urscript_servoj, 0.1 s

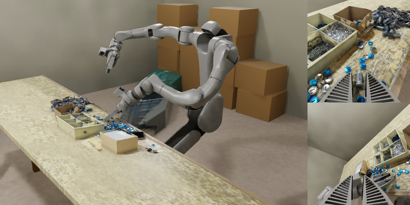R joints 12 -83 -104 -70 95 -59 70, 532 -306 278, 36 89 -30, 30 -41 -86, 23. L joints 47 20 56 -102 -70 52 41, 591 -142 24, 61 -42 -67, -57 -82 0, 29. Camera 961 1686 797, -32 -88 -34, -94 34 0
servoj([0.2047, -1.4438, -1.8185, -1.2173, 1.6537, -1.0218, 1.2188]) # right
rq_move(205) # right
servoj([0.8160, 0.3428, 0.9802, -1.7798, -1.2221, 0.9018, 0.7222]) # left
rq_move(193) # left

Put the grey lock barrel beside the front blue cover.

rq_move(204) # right
servoj([0.8174, 0.3361, 0.9813, -1.7688, -1.2116, 0.8969, 0.7140]) # left
rq_move(189) # left
